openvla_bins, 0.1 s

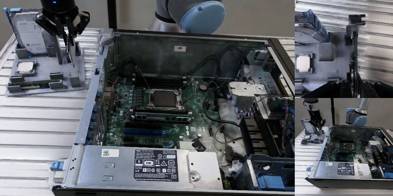R -216 -159 653, -8 55 83, 99 -8 15, 14. Camera 497, 5 -68 -73

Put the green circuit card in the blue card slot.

128 127 127 128 128 128 1
